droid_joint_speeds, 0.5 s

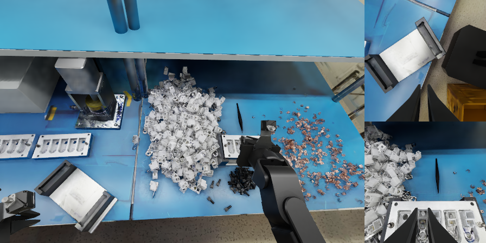R joints -34 26 26 -70 -35 -16 39, 631 -314 95, 81 -5 -58, -6 -100 -1, 13. L joints 56 -47 -65 88 67 -34 -68, 452 205 133, 11 -32 -94, -94 -34 0, 9. Camera 432 -68 553, 50 -10 -86, -7 -99 8

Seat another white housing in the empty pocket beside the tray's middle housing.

[0.00, 0.00, 0.00, 0.00, 0.00, 0.00, 0.00, 1.00, 0.00, 0.00, 0.00, 0.00, 0.00, 0.00, 0.00, 0.91]
